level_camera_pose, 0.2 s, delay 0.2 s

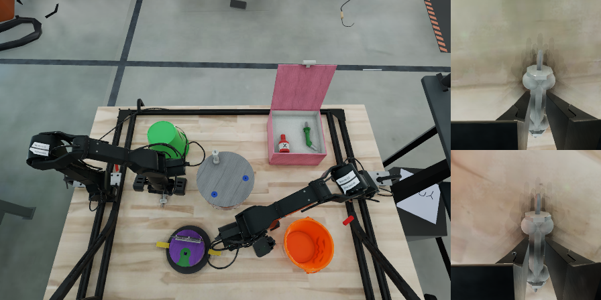R 69 905 113, 0 100 0, -91 0 -42, 13. L -250 905 258, -1 99 -14, 99 0 -10, 13. Camera 919, -2 90 44, 100 2 0
R517726278500600500409500458013 L438726314499599486599500490013

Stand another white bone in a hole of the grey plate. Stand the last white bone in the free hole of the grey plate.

R517722278500600500409500458000 L438722314498599486599500490000
